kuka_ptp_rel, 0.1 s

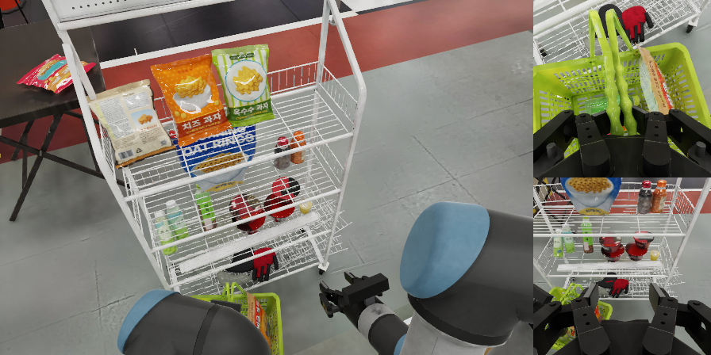R joints -217 -60 162 -241 -61 -24, 438 -261 828, 82 0 -58, 0 -100 0, 58. L joints -217 -13 103 -208 -86 -6, 579 -6 444, 41 -23 -88, -50 -86 0, 0. Camera 160 24 1656, 60 -23 -77, -37 -93 -1

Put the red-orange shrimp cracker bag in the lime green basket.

R: GRIP(57.7)
L: PTP_REL {A1 0.03, A2 2.82, A3 -1.39, A4 -1.44, A5 -0.01, A6 0.03}
